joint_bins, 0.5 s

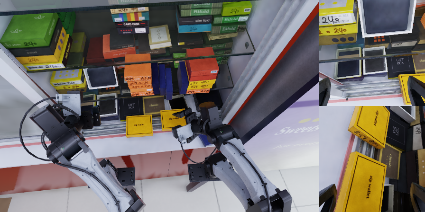R joints 18 40 30 -35 -30 -90, 187 -81 147, 42 67 -61, 68 21 70, 91. L joints 41 40 67 -66 34 26, 194 277 314, 85 1 -53, 0 -100 -2, 97. Camera -147 15 896, 50 -2 -87, -5 -100 -1

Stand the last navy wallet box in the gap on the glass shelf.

128 144 148 81 185 130 239 128 128 128 128 128 128 255
